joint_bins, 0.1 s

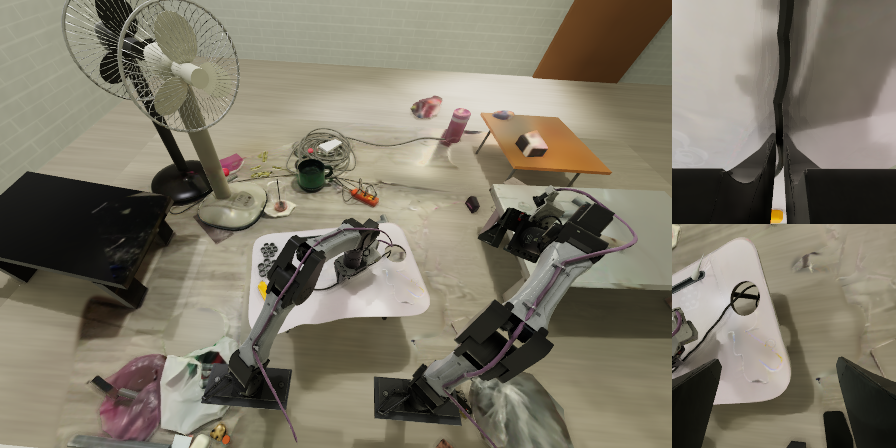R joints -45 94 102 -62 -43 -16, 336 -410 548, 78 18 -59, -6 -93 -36, 87. L joints -37 131 105 -65 0 17, 331 -2 276, -1 1 -100, -81 -59 0, 5. Camera -129 11 1126, 64 2 -77, 7 -100 3

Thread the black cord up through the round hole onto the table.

128 128 128 128 128 128 255 128 128 129 128 129 128 116
